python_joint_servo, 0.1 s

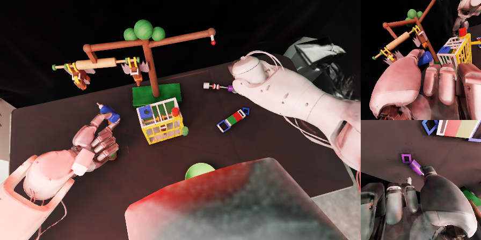R joints 77 -40 4 68 -101 30 -35, 562 -299 54, -9 -23 -97, -93 37 0, 43, tips -48 -71 200, -43 -121 199, -23 -78 100, -3 -80 92, 15 -86 82. L joints 74 -72 2 108 47 -15 -17, 470 153 222, 58 -79 18, -5 -26 -96, 27, tips -42 84 194, -42 120 196, -19 78 98, 0 79 93, 19 85 82. Camera 190 34 806, 35 -10 -93, -27 -96 0
right.servo_j([1.338, -0.696, 0.071, 1.182, -1.771, 0.525, -0.619])
right.gripper.move(0.043)
right.move_thumb(-0.048, -0.071, 0.200)
right.move_index(-0.043, -0.121, 0.199)
right.move_middle(-0.023, -0.078, 0.100)
right.move_ring(-0.003, -0.080, 0.092)
right.move_little(0.015, -0.086, 0.082)
left.servo_j([1.295, -1.252, 0.035, 1.893, 0.822, -0.269, -0.300])
left.gripper.move(0.027)
left.move_thumb(-0.042, 0.084, 0.194)
left.move_index(-0.042, 0.120, 0.196)
left.move_middle(-0.019, 0.078, 0.098)
left.move_ring(0.000, 0.079, 0.093)
left.move_little(0.019, 0.085, 0.082)

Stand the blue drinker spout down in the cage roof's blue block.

right.gripper.move(0.046)
right.move_index(-0.043, -0.120, 0.199)
left.servo_j([1.272, -1.207, 0.101, 1.913, 1.223, -0.347, -0.297])
left.gripper.move(0.000)
left.move_thumb(-0.042, 0.083, 0.194)
